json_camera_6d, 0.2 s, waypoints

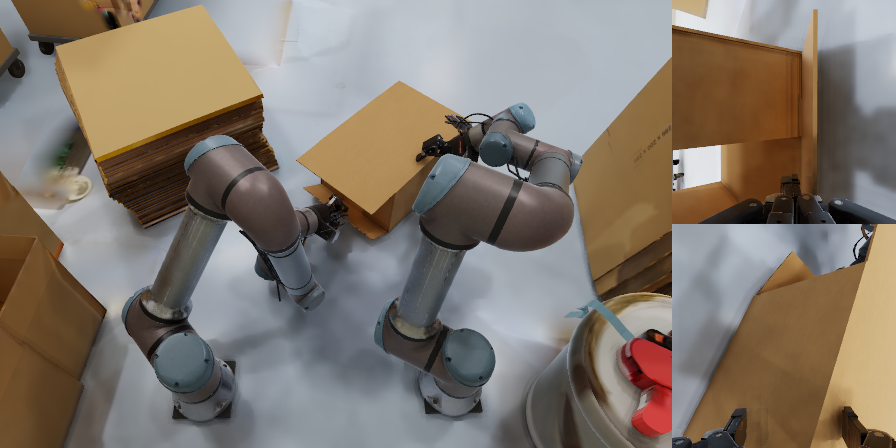R 263 -168 1373, -63 30 72, -74 -52 -43, 76. L 21 -47 1429, 57 -22 79, -36 79 49, 1. Camera 1211, 1 -57 -82
{"right": {"position": [0.263, -0.168, 1.373], "rotation": [-0.246, 0.798, -0.550, -0.735, -0.524, -0.430], "gripper": 0.076}, "left": {"position": [0.021, -0.047, 1.429], "rotation": [0.738, 0.565, -0.369, -0.364, 0.794, 0.486], "gripper": 0.001}}

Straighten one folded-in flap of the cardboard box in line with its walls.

{"right": {"position": [0.263, -0.168, 1.373], "rotation": [-0.246, 0.798, -0.551, -0.736, -0.523, -0.429], "gripper": 0.077}, "left": {"position": [0.012, -0.029, 1.439], "rotation": [0.738, 0.563, -0.372, -0.407, 0.811, 0.420], "gripper": 0.000}}
